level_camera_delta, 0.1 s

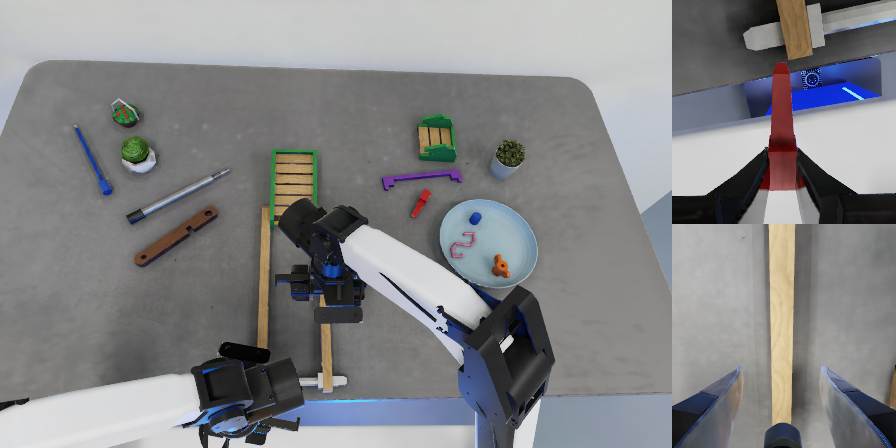R 42 776 285, 0 100 0, -100 0 -4, 46. L -81 781 77, -1 100 -2, 99 1 -15, 16. Camera 842, 7 88 48, 100 -8 0

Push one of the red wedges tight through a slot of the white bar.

R500500500500500500501 L504517498502487499484
